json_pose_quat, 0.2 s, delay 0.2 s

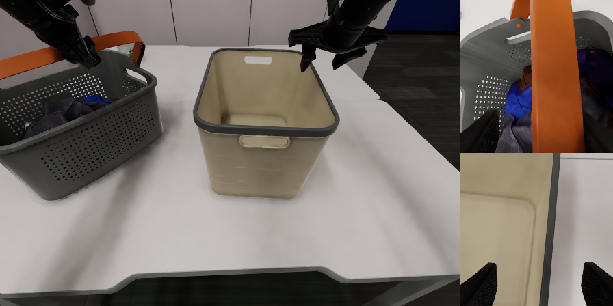R 444 -218 245, 55 -2 -84, -1 -100 1, 59. L 460 252 266, 68 -1 -73, -55 -67 -50, 51. Camera -7 -17 424, 72 -3 -69, -3 -100 1
{"right": {"position": [0.444, -0.218, 0.245], "rotation": [0.007, 0.958, -0.005, 0.286], "gripper": 0.059}, "left": {"position": [0.460, 0.252, 0.266], "rotation": [0.147, -0.849, 0.382, -0.335], "gripper": 0.051}}

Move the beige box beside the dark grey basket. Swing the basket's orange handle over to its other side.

{"right": {"position": [0.444, -0.218, 0.246], "gripper": 0.060}, "left": {"position": [0.480, 0.283, 0.291], "rotation": [0.112, -0.858, 0.377, -0.330]}}
